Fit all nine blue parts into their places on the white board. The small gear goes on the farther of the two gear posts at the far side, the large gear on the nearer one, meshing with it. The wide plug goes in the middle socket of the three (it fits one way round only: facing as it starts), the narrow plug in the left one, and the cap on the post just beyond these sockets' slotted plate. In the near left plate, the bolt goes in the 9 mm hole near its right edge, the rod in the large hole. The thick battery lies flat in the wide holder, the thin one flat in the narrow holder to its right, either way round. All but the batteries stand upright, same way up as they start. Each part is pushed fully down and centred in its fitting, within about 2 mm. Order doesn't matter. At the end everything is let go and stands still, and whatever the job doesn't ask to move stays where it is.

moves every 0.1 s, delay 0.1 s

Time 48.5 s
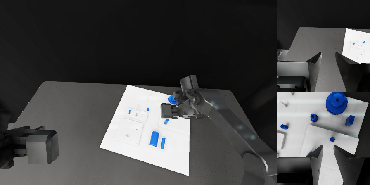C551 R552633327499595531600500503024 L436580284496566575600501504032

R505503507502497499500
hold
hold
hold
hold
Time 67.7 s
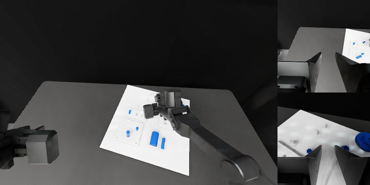C551 R532636343484565574598499522028 L436580284496566575600501504032

R526500509508505502500
R516500505504503501500
R505500502
hold
hold
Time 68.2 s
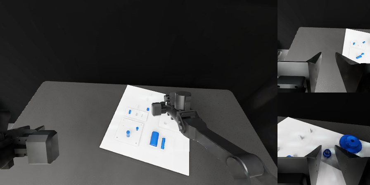C551 R541636347488558581599499515028 L436580284496566575600501504032

hold
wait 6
R500505500
R500513501
R499516501
R500510500
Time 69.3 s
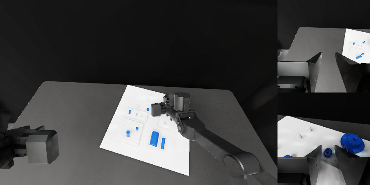C551 R541639347488558580599500515028 L436580284496566575600501504032

R499502500
hold
hold
hold
R500500500501500500472
R500500500501500500472
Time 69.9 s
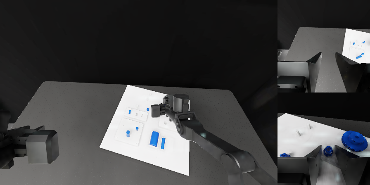C551 R541640347488558580599500515022 L436580284496566575600501504032

R500500499500500500485
R500499500500500500485
R500496500500500500485
R500492500
R497489502
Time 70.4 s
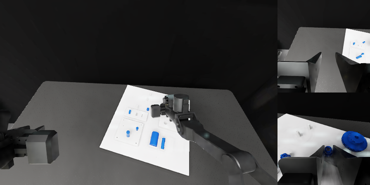C551 R541640347488558580599500515016 L436580284496566575600501504032

R495487505
R497491504
R499497501
hold
hold
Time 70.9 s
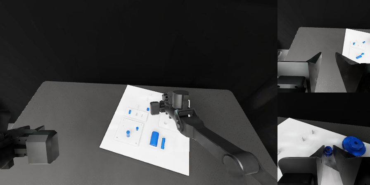C551 R539636348487558581599499516016 L436580284496566575600501504032

R498500502
R493499509499499500490
R487496517500498500490
R481494522500497500490
R478494525500497500490
R476494525500497500490
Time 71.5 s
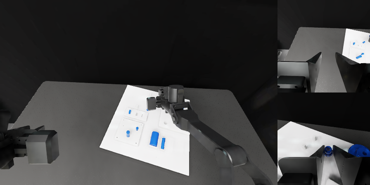C551 R534635356486558580598499518016 L436580284496566575600501504032

R476495522500497500490
R478496517500497500490
R483497512501497500490
R490499507
R497499503
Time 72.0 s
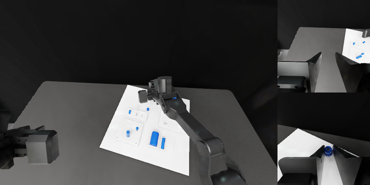C551 R523634364482558579597500523016 L436580284496566575600501504032

hold
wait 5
R500502501
R501504500
R501504500
R500503500
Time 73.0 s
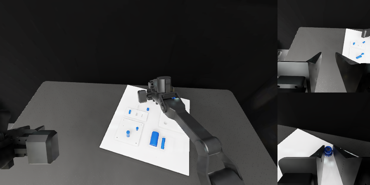C551 R523635365482558579597500523016 L436580284496566575600501504032

R499502500
R500503500
R499503500
R499504500
R500503500
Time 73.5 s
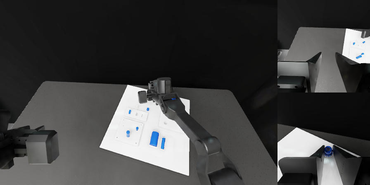C551 R523636365482558579597500523016 L436580284496566575600501504032

R499504500
R499506500
R500506500
R500506500
R500505500
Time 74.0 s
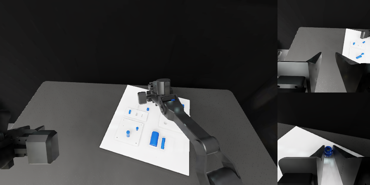C551 R523638365482558579597500523015 L436580284496566575600501504032

R500505500
R500505499
R500505500
R500506500
R500504500
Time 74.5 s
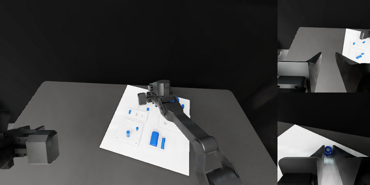C551 R523640365481558580597500523015 L436580284496566575600501504032

R500503499
hold
R500502500
hold
hold
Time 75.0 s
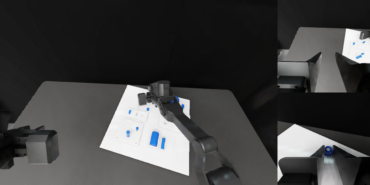C551 R523640365481558580597500523015 L436580284496566575600501504032

hold
hold
R500500500500500500514
R500501499499500500511
R500494500500500500511
R499488500
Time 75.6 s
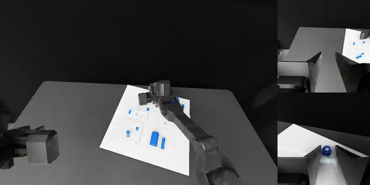C551 R524641365482558579597500523027 L436580284496566575600501504032

R504480498
R510477495
R508485497
R502495499
R499498500
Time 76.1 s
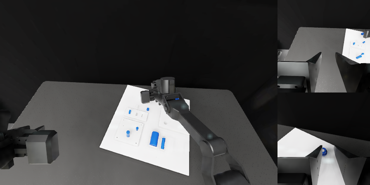C551 R526634364482558579597500523026 L436580284496566575600501504032

R499498500
R501498500
R500498500
R499498500
hold
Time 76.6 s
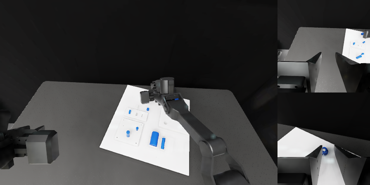C551 R526634364482558579597500523026 L436580284496566575600501504032

R500498501
hold
hold
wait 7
R512502496497504500500
R545503486489513500500
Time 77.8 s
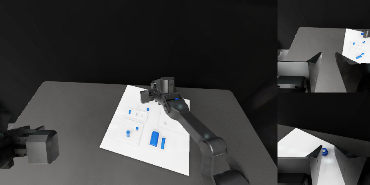C551 R526634364482558579597500523026 L436580284496566575600501504032

R579505471481523500500
R596505456477529501500
R586503451479527500500
R556501462486519500500
R522500482494508500500
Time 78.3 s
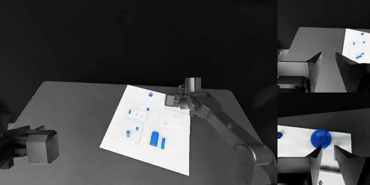C551 R563635346510580559599500483026 L436580284496566575600501504032

R503500496
hold
hold
hold
hold
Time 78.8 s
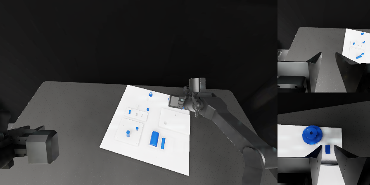C551 R566635344513582556598499479026 L436580284496566575600501504032

R500505500
R500517500
R500521500500499500500
R500513500
R499503500
hold
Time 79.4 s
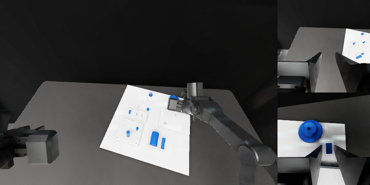C551 R566641343512582556598499480026 L436580284496566575600501504032

hold
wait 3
R500499500500500500474
R501501500500500500474
R500500501500500500489
R500500500500500500491
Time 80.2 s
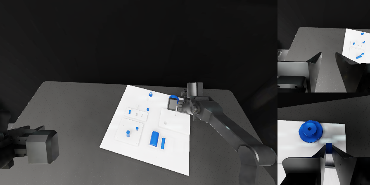C551 R566640344512582556598499480010 L436580284496566575600501504032

R500496500500500500491
R500493499500500500491
R491480498
R481470496
R476466494
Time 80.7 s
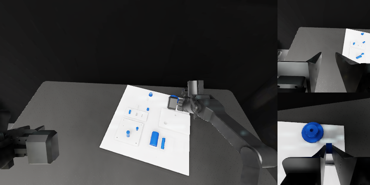C551 R564636343512582556598499481010 L436580284496566575600501504032

R477465494
R487480496
R496493499
hold
hold
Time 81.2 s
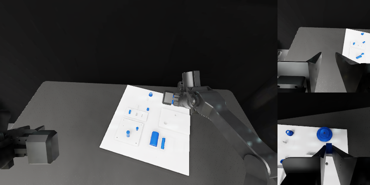C551 R556625341512582557598499481010 L436580284496566575600501504032

hold
hold
R488502500499501501491
R458508499498502501491
R421515495498503502491
R395520486499504501491
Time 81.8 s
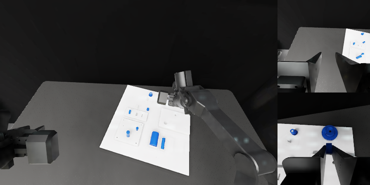C551 R546627341513582555598499479010 L436580284496566575600501504032

R392520477500504501491
R408516473501504500491
R441511479502503500491
R478504491
R498501500
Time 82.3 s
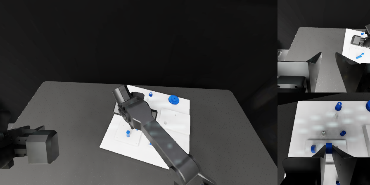C551 R503635331516582555596499474010 L436580284496566575600501504032

R502500502
R500500500
hold
hold
hold
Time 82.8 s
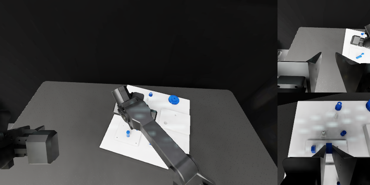C551 R504635331516582556596499473010 L436580284496566575600501504032

hold
R500501500
R501504500
R501505500
R501505500
R501504501
R500504500
R500503500
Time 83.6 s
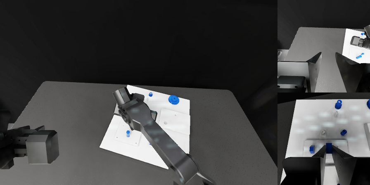C551 R504637331516581556596499473010 L436580284496566575600501504032

R501505500
R500504500
R500503500
R500504500
R501506500
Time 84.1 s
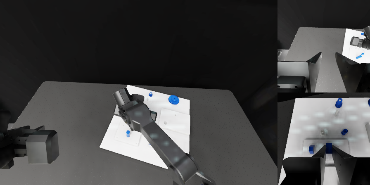C551 R504639331516581556596500473010 L436580284496566575600501504032

R500506500
R500506500
R501506500
R501506500
R500504500
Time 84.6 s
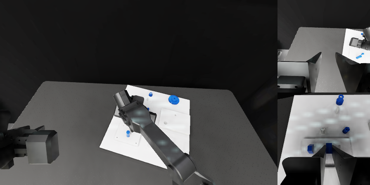C551 R504641331516581556596500473010 L436580284496566575600501504032

R500502500
R500500500
hold
hold
hold
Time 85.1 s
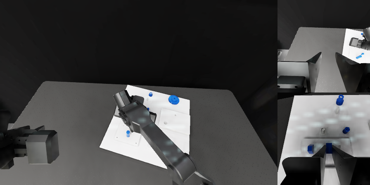C551 R504641331516581556596500473010 L436580284496566575600501504032

R500501500500500500514
R500501500500500500513
R500493500500500500512
R500485499
R503482501
R507484503
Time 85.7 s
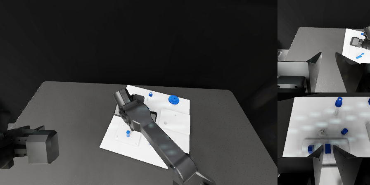C551 R504638331516582556596499473021 L436580284496566575600501504032

R505490503
R502496501
hold
hold
R500498501
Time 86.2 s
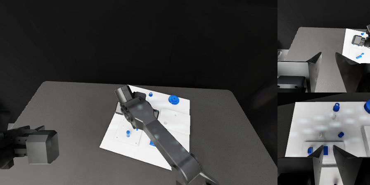C551 R506635331516582555596499473021 L436580284496566575600501504032

R501498501
hold
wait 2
R503500503
R511501511501497501500
R525503521501495502500
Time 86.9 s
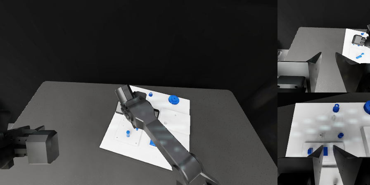C551 R507635332516581556596500473021 L436580284496566575600501504032

R540505530502493501500
R550503534504491501500
R557501535506489501500
R562499533508489499500
R563497529510489498500
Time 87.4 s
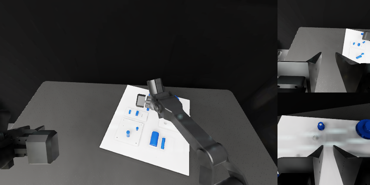C551 R530637348504578562599504488021 L436580284496566575600501504032

R561496523510489496500
R554495517510491496500
R542495511508493496500
R525497506505496497500
R510498502
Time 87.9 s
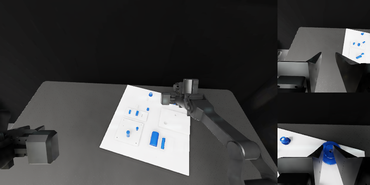C551 R556635357498568573600500503021 L436580284496566575600501504032

hold
hold
hold
hold
hold
R500501500500500500527
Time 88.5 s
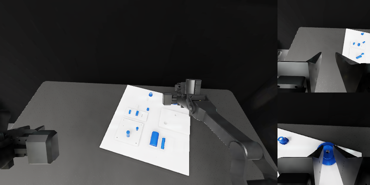C551 R557635358497567574600500504021 L436580284496566575600501504032

R500504500500500500527
R500504500500500500513
R500505500
R500504500
R500506500
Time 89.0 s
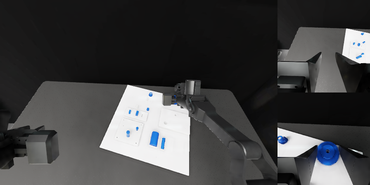C551 R557636358497567574600500504047 L436580284496566575600501504032

R500506500
R500505500
R500504500
R500505500
R500506500
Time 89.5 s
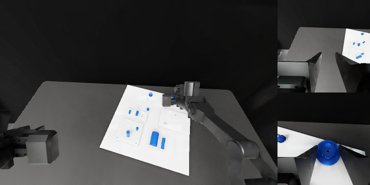C551 R557639358497567574600500504047 L436580284496566575600501504032

R500506500
R500503500
hold
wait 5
R500500500500500500495
R500500500500500500495
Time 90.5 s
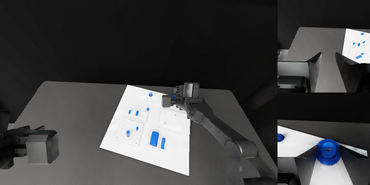C551 R557640358497567574600500504045 L436580284496566575600501504032

R500500500500500500490
R500500500500500500490
R500500500500500500490
R500500500500500500490
R500496500500500500495
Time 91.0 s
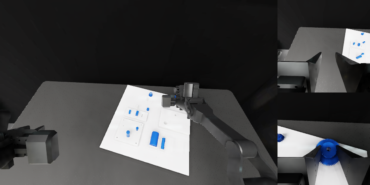C551 R557640358497567574600500504031 L436580284496566575600501504032

R500492500500500500490
R494485499500500500495
R489479499500500500495
R491485500501500500495
R496493501501500500505
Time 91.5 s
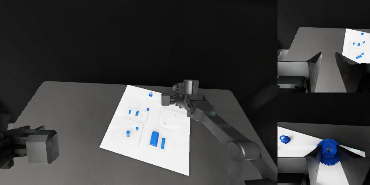C551 R554635357497567574600499505029 L436580284496566575600501504032

hold
hold
hold
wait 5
R477499501500496500500
R427495501500486500500
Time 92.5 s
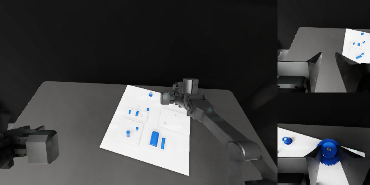C551 R554634358497567574600499505030 L436580284496566575600501504032

R386493496500479500500
R398495491500481500500
R452498494500491500500
R494500500
R505500502
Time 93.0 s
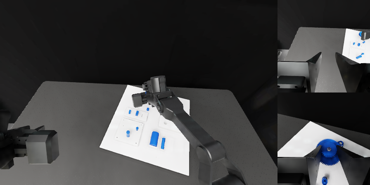C551 R517632356479567571596500528030 L436580284496566575600501504032

hold
R498500499
hold
hold
hold
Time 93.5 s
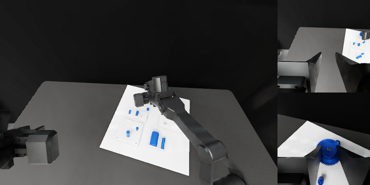C551 R518633356480567571596499527030 L436580284496566575600501504032

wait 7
R500501501
R499503501
R499505500
R499506499
R500506500
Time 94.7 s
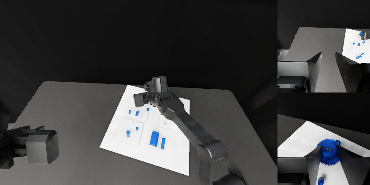C551 R518633356480567572596499527030 L436580284496566575600501504032

R499504500
R499503500
R499504500
R500504500
R501504500
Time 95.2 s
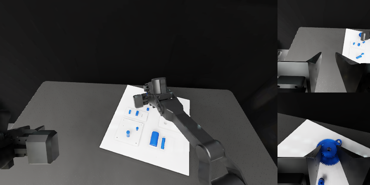C551 R518635356480567572596499527030 L436580284496566575600501504032

R500505500
R499504500
R500505500
R501506500
R500506500
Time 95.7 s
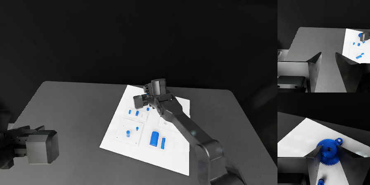C551 R518637356480567572596499527030 L436580284496566575600501504032

R500506499
R500505499
R500507499
R499506500
R499506500
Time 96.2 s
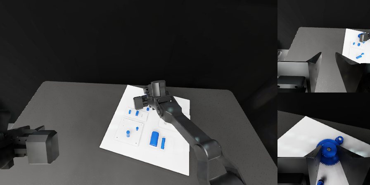C551 R518639356480567572596499527030 L436580284496566575600501504032

R499505500
R500503500
R501502500
R501502500
R500502499
R500502499
